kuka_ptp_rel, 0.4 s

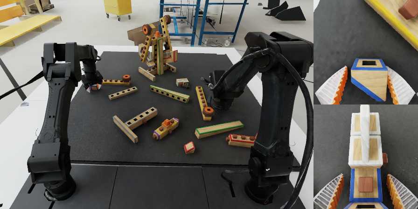R joints 11 117 51 14 27 30, 437 -306 22, 59 -38 -71, -55 -84 0, 56. L joints 7 153 131 -54 -8 -31, 559 367 16, 21 17 -96, 62 -79 0, 46. Camera -218 11 557, 77 0 -64, 1 -100 1

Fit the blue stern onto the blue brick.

R: GRIP(55.9)
L: PTP_REL {A1 -0.04, A2 -0.09, A3 -0.15, A4 0.05, A5 -0.01, A6 -0.02}
L: GRIP(45.7)
